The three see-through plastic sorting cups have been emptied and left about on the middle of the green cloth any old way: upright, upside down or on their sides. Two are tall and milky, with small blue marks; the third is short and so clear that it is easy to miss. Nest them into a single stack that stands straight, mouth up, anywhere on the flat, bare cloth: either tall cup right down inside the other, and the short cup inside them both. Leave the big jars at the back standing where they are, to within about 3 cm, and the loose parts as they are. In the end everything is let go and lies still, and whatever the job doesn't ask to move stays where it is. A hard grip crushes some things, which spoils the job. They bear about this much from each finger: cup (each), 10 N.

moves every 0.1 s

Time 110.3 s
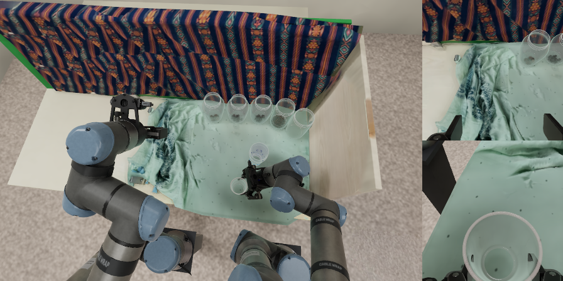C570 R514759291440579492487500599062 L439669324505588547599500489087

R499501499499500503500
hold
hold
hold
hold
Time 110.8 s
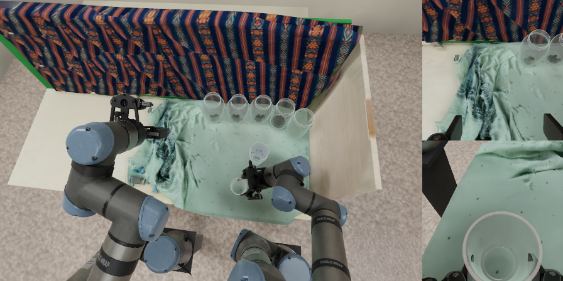C570 R513759291438578492487500599062 L439669324505588547599500489087

hold
R501501500
R501502500
R501503500
R500503500
R500504500
R500504499
R499504499
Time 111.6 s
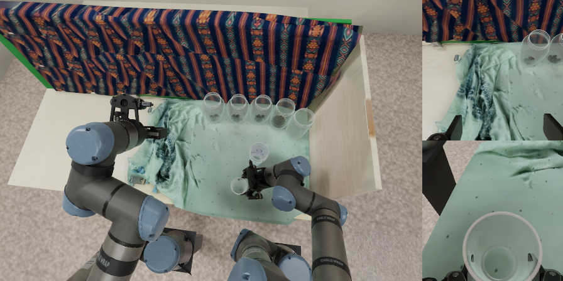C570 R514760292438578492487500599062 L439669324505588547599500489087

R499504499
R499504499
R499504499
R499505498
R499504498
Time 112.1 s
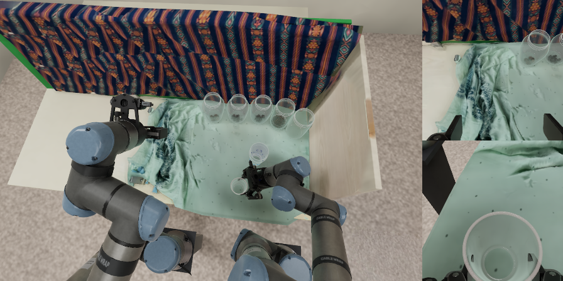C570 R514761292438578492487500599062 L439669324505588547599500489087

R499504498
R499504499
R500504499
R500504499
R499505499
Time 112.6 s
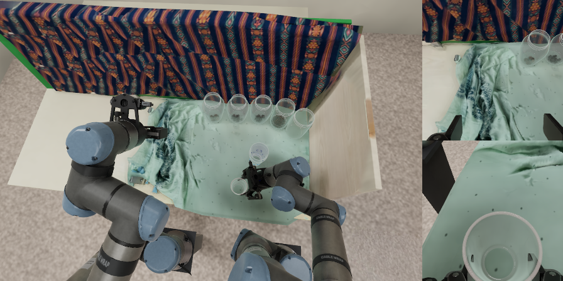C570 R514762292438578492487500599062 L439669324505588547599500489087

R500500500
R500500500
R500498500
hold
hold
